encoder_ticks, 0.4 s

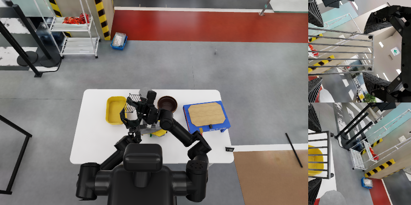R joints -41 -20 44 -111 -90 27 -53, 560 83 308, 76 49 -42, 26 -83 -49, 87. L joints -7 20 -45 -108 -11 24 55, 533 114 241, 96 18 21, 26 -83 -48, 95. Camera -88 -32 1374, 49 -2 -87, 0 -100 2
1583,1815,2550,787,1026,2351,1440,87,1966,2277,1535,824,1924,2319,2672,95

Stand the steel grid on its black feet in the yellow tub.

1583,1815,2550,787,1026,2352,1440,70,1961,2282,1529,824,1929,2320,2676,70
